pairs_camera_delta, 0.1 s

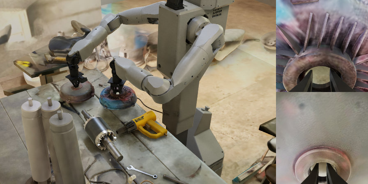R -414 -37 2179, 1 82 57, -66 44 -61, 11. L -126 5 2046, 1 83 56, 96 14 -23, 26. Camera 1295, 0 -83 -56

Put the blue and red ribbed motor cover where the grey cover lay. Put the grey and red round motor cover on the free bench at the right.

R: position x=+0 y=+7 z=+5 grip=+29 | L: position x=+1 y=+15 z=+11 rotation rx=+0.1 ry=+0.1 rz=-0.1 grip=+27
